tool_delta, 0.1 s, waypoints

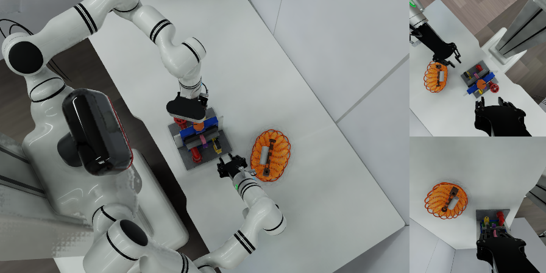R 58 1211 262, -27 75 60, -91 0 -41, 25. L -45 1132 407, 0 100 -1, -97 0 23, 43. Camera 1347, -1 96 27, 100 1 0

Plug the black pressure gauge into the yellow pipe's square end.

done
